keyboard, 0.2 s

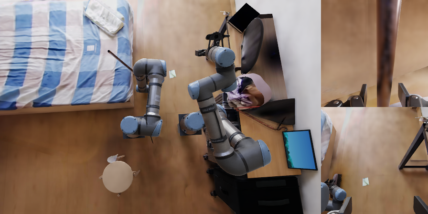R 260 1028 498, -3 86 51, 100 0 6, 88. L -213 1845 629, -69 65 31, 32 -10 94, 48. Camera 2006, 0 99 17, 100 0 0

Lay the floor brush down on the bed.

L> d1 r1 x40
